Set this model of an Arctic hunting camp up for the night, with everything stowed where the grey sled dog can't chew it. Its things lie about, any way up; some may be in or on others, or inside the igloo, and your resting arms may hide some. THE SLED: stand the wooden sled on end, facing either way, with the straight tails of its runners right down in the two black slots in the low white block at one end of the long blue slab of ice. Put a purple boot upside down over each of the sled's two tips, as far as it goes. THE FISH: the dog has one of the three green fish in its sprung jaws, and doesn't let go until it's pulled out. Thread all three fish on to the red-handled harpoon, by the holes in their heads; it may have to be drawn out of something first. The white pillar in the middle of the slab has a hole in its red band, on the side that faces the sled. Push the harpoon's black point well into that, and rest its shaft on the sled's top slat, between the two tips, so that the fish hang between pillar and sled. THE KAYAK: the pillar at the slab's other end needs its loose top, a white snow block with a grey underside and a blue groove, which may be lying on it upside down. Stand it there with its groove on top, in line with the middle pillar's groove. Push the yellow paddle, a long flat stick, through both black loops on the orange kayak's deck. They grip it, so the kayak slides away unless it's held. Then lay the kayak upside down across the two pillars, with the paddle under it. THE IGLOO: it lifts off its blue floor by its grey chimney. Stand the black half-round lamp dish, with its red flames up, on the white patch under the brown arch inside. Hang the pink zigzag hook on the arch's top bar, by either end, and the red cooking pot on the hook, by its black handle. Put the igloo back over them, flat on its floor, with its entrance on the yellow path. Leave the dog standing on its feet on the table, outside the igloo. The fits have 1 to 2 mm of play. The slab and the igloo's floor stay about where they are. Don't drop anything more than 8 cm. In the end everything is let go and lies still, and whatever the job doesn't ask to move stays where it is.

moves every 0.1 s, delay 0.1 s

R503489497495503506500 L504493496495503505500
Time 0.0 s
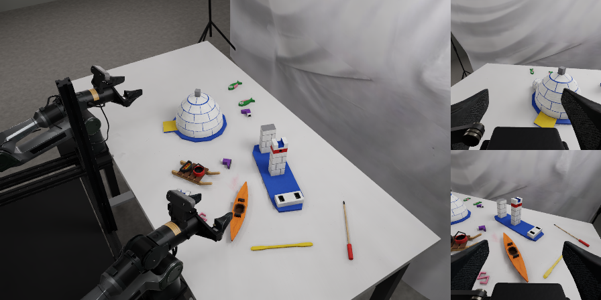C543 R492704418564523574577490437100 L419699546571517569569503428100

R506479495490505513500 L508486492491507510500
R510466495483508521500 L514476487486511516500
R514459496480510526500 L519471484483514520500
R518460498478511529500 L523471482482515524500
R520463501478511531500 L525472480482516526500
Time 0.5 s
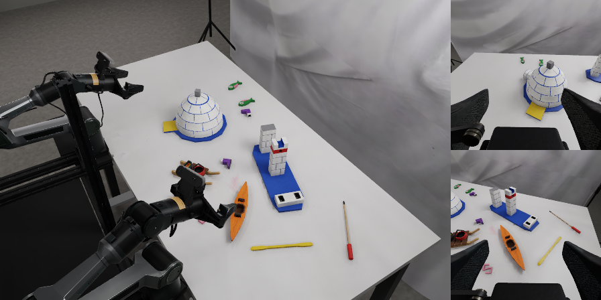C543 R496688416559558556571496430100 L426689540572548550555503417100

R519472503480509529500 L526475477483516527500
R517479505483507526500 L526477477484516527500
R510490503489504517500 L522483480487513524500
R504497501494502509500 L520487481489512522500
R501501500498501504500 L512493485493509514500
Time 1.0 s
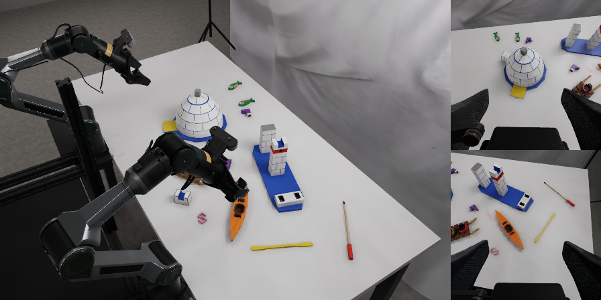C543 R501680417545580540565501424100 L435680533559577525537502407100

L505497491496505507500
L502500495498502503500
L502500497
L502499498
L502498499
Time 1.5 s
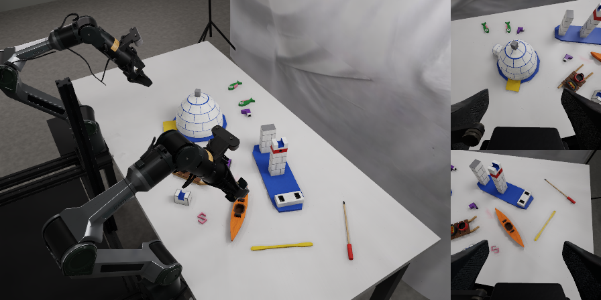C543 R501680418544581540565502424100 L436680531556580522535502406100

L501499499
hold
hold
hold
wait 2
L512508498499508502487
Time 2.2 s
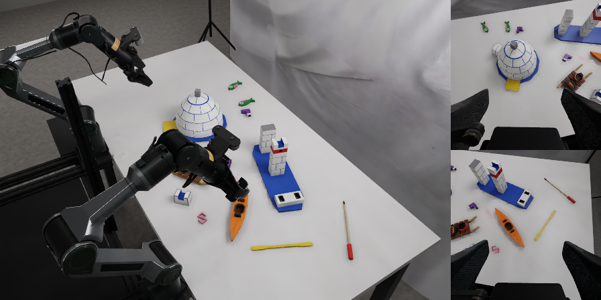C543 R501680418544581539565502424100 L436680531556580522534501406100

L524517496497517505487
L543528501495528502470
L556533506493534498476
L561533523495532489465
L560533535496527482475
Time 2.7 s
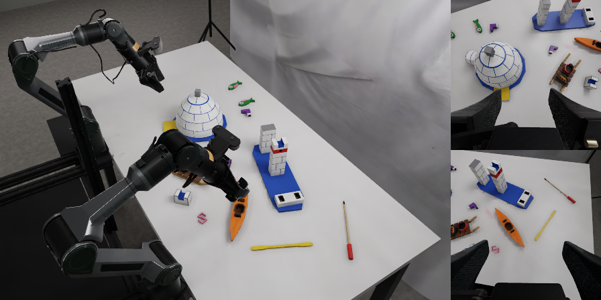C543 R501680418544581539565502424100 L452692531554584492499492400052

L551531552501517478486
L541529560504510477500
L526526558506503481500
L516523552507499485500
L507513533506498491500
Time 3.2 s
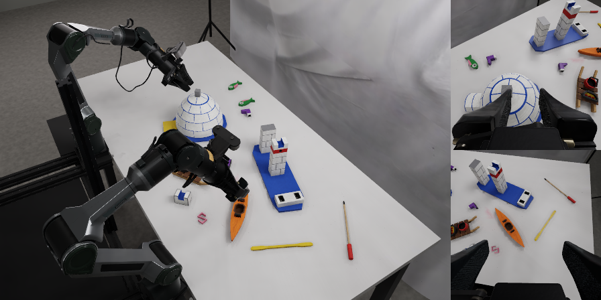C543 R501680418544581539565502424100 L469705553573567483481497402038

L502506516503498496500
L499502505
L498501502
L498502501
L498501501
L498501501
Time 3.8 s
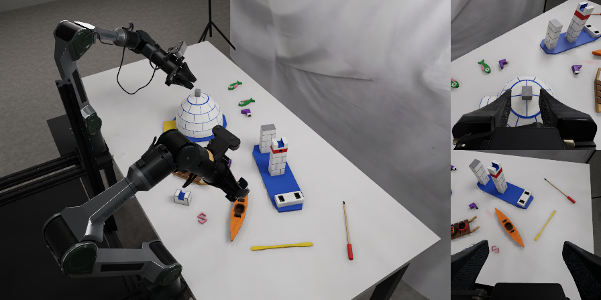C543 R501680418544581539565502424100 L470706557575564486482500402038

L498502501
L498502500
hold
hold
hold
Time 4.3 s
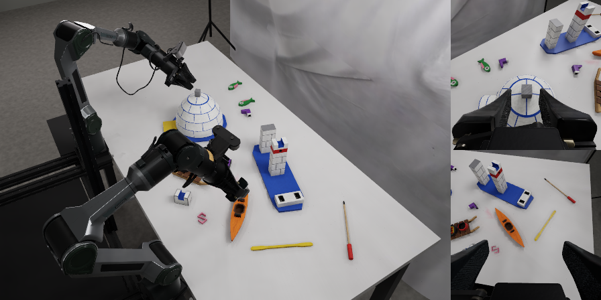C543 R501680418544581539565502424100 L469707557575565486483499401038

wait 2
L506507498
L511515497501501499500
L514519496
L514521494
L511516495
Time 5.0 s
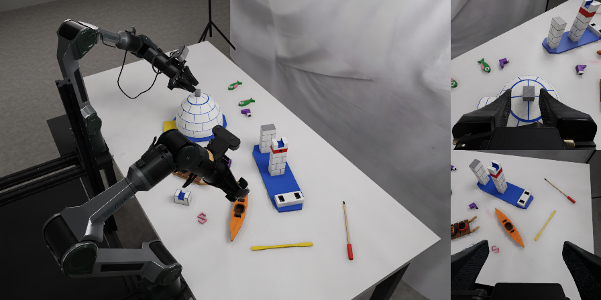C543 R501680418544581539565502424100 L473711557576564487483501401038

L509512496
L506508497
L504505497
L502503497
L502503496
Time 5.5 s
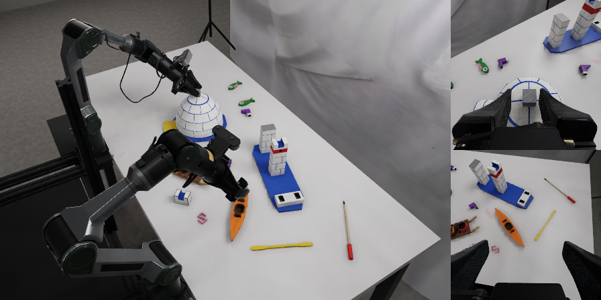C543 R501680418544581539565502424100 L474714557576564488484501401038

L502502496
L501503496
L501502497
L500501498
L500501499
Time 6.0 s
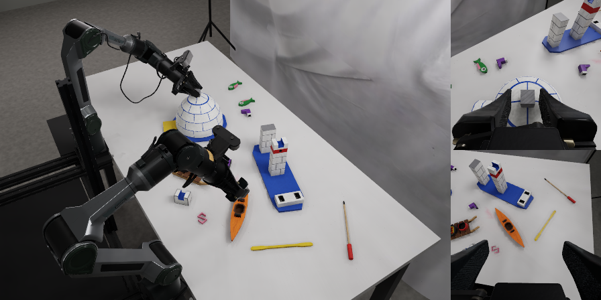C543 R501680418544581539565502424100 L475714556576564487483501402038

hold
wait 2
L500500500500500499470
L500500500500500499470
L500499500500500500484
L500499500500500500491
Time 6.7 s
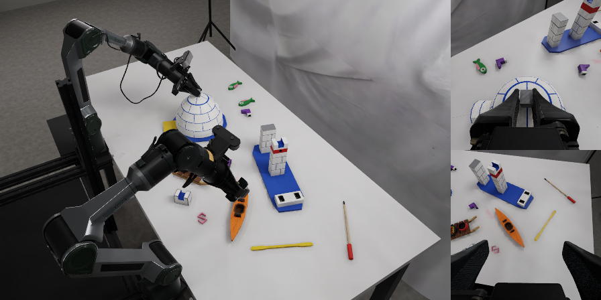C543 R501680418544581539565502424100 L475715556576564487483501402018

L500499500500500500491
L500500500500500500491
L500493500
L500486499
L500474499
L501462499
L502448499
L501440499
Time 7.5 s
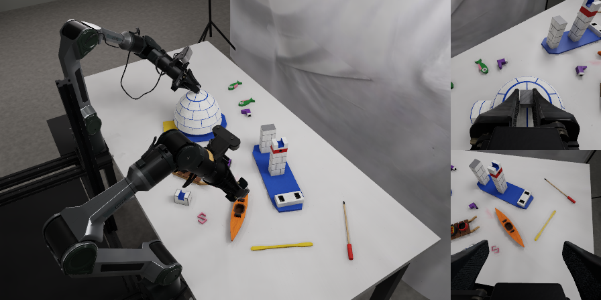C543 R501680418544581539565502424100 L474707556575565487483500401018

L500437499
L499437500
L492450519501495499490
L485463538501490499490
L480474554501486499490
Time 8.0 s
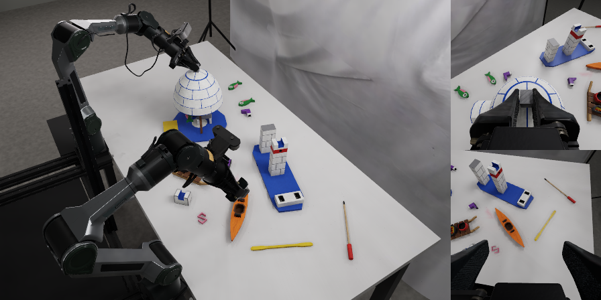C543 R501680418544581539565502424100 L473687561576564489486500401018

L478479562501484499490
L479486563500484500490
L479490563500484500490
L479494563500484499490
L478497564501484499490
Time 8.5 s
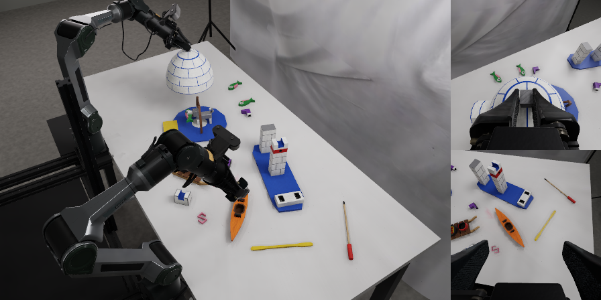C543 R501680418544581539565502424100 L464684589576565508510500400018

L478502564501484499490
L478505564501484499490
L479508564502483499490
L479508565503483499490
L484516551503486499490
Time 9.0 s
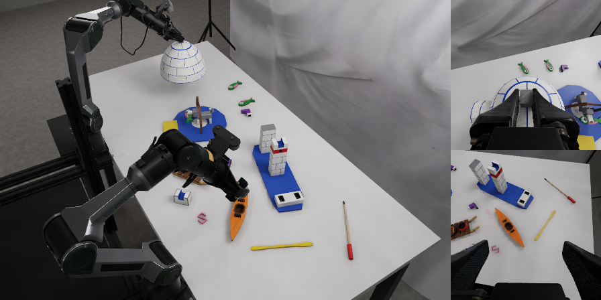C543 R501680418544581539565502424100 L455691612572566521529499404018

L488523536503490499490
L494531521503494499490
L498536511503497498490
L499538507503498498490
L499538507503498499490
